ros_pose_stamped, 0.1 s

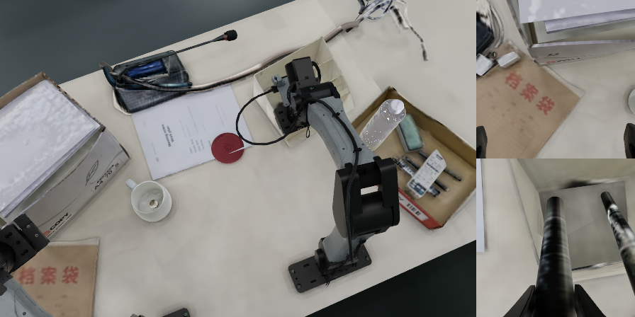R 363 -269 102, 25 3 -97, 5 -100 -1, 27. L 242 365 307, 41 14 -90, 33 -94 1, 94. Camera 8 9 1082, 30 -11 -95, -36 -93 0
right_pose: {position: {x: 0.3626, y: -0.2689, z: 0.1019}, orientation: {x: -0.992, y: -0.023, z: -0.127, w: 0.010}}
right_gripper: {position: 0.0273}
left_pose: {position: {x: 0.2422, y: 0.3650, z: 0.3068}, orientation: {x: -0.962, y: -0.165, z: -0.217, w: 0.033}}
left_gripper: {position: 0.0945}

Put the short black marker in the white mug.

right_pose: {position: {x: 0.3649, y: -0.2599, z: 0.1775}, orientation: {x: -0.985, y: 0.015, z: -0.174, w: 0.004}}
right_gripper: {position: 0.0230}
left_pose: {position: {x: 0.2422, y: 0.3650, z: 0.3068}, orientation: {x: -0.962, y: -0.165, z: -0.216, w: 0.034}}
left_gripper: {position: 0.0956}
